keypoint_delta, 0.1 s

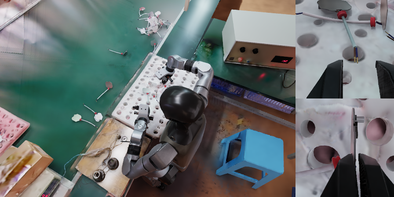R 96 895 652, -27 94 -18, -57 0 82, 2. L -10 882 476, 15 38 91, 99 -1 -16, 21. Camera 983, 0 86 52, 100 0 0

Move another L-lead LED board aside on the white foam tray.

R503510500502502506507502499 L500500500504500499496500501
